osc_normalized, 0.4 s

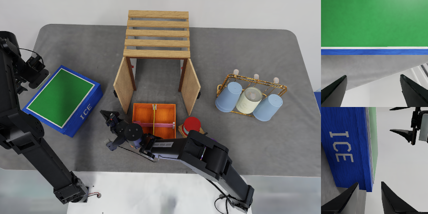R 290 223 116, 59 80 -9, 9 5 99, 28. L 399 513 164, 11 22 -97, -89 45 0, 66. Camera 1 1 855, 40 0 -92, 2 -100 1

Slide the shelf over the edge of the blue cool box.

[-0.005, 0.073, -0.015, 0.004, -0.085, 0.015, 0.37, 0.000, 0.000, 0.000, 0.000, 0.000, 0.000, -0.45]
